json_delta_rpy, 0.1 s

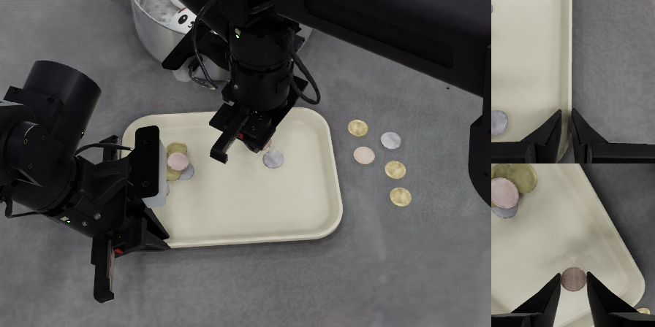R 376 -18 39, 2 -1 -100, 82 -58 2, 23. L 268 97 22, -1 -53 -85, -100 1 1, 9. Camera -33 31 620, 54 -4 -84, -8 -100 0

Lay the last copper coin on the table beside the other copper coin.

{"right": {"grip": 0.17}, "left": {"grip": 0.02}}
